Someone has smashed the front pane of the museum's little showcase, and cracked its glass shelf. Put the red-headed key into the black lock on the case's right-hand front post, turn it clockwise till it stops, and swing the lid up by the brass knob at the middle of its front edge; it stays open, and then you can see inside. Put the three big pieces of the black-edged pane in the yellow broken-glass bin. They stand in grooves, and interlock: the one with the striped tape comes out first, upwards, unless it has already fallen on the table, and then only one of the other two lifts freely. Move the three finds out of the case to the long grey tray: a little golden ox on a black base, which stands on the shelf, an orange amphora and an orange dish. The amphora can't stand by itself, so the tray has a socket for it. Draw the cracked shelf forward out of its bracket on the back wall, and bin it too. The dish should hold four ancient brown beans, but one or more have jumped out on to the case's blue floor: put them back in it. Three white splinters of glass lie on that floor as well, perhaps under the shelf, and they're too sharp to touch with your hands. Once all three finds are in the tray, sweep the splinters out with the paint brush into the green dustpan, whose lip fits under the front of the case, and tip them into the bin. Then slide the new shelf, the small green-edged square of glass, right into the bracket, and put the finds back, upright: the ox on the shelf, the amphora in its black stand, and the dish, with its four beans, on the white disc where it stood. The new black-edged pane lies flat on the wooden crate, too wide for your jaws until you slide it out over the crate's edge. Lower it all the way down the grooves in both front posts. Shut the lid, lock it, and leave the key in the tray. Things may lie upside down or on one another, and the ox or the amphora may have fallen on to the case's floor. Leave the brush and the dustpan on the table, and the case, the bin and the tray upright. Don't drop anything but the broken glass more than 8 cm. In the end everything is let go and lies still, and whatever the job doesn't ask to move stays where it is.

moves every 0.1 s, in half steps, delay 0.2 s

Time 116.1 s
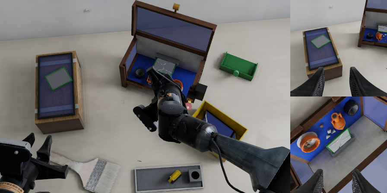C564 R516699358503564577436442550036 L446670309511547588599503486032

R488538523504486458500
R490536521504488460500
R494532519504490464500
R494530517504490466500
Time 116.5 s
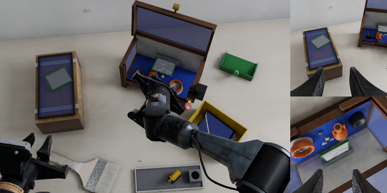C564 R512706362507561579420456541036 L446670309511547588599503486032

R496526516503490468500
R498526516503492470500
R503518510502496478500
R505516509502498480500
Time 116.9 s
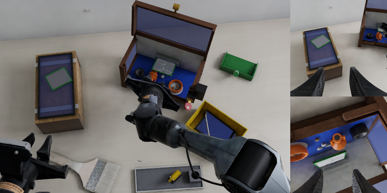C564 R508710365509558581412467533036 L446670309511547588599503486032

R505514509502498480500
R505516509504498480500
R505516509504498480500
R505516509502498480500
